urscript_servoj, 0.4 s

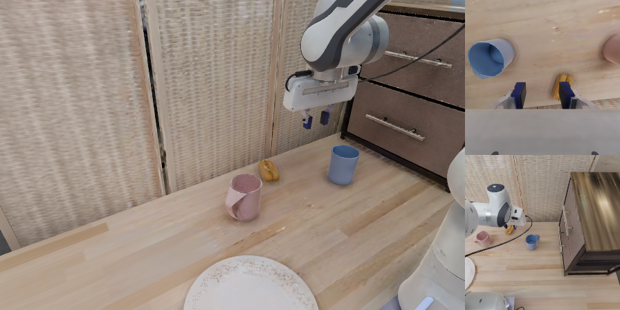R joints 0 -9 -9 -148 -2 140 44, 428 -69 218, 1 0 -100, 12 99 0, 44. Camera -80 513 567, 72 -46 -52, -53 -85 0
servoj([0.0000, -0.1586, -0.1642, -2.5915, -0.0421, 2.4462, 0.7762])
rq_move(115)

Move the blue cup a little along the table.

servoj([-0.0537, -0.0902, -0.2366, -2.6076, -0.0530, 2.5268, 0.6449])
rq_move(116)
